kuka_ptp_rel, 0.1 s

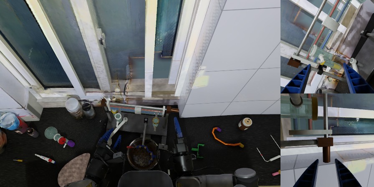R joints -37 -61 86 -122 76 87 -67, 423 -186 280, 96 14 25, -26 4 97, 31. L joints -13 66 -60 -143 -54 55 55, 374 113 238, 92 -37 -14, -32 -49 -81, 61. Camera 45 -24 1316, 45 1 -89, -1 -100 -2

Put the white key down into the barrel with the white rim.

R: GRIP(31.7)
L: PTP_REL {A1 -0.04, A2 0.47, A3 0.63, A4 0.14, A5 2.59, A6 0.72, A7 -1.57}
L: GRIP(61.7)
